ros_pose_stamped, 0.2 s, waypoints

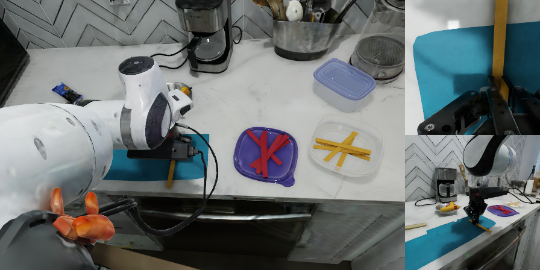R 386 81 17, 0 0 -100, -17 99 0, 11. Camera 27 -191 702, 53 25 -81, 26 -96 -12
pose: {position: {x: 0.3861, y: 0.0814, z: 0.0167}, orientation: {x: -0.083, y: 0.997, z: 0.001, w: 0.000}}
gripper: {position: 0.0115}

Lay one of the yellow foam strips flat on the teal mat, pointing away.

pose: {position: {x: 0.3891, y: 0.0836, z: 0.0174}, orientation: {x: -0.086, y: 0.996, z: -0.001, w: -0.001}}
gripper: {position: 0.0000}
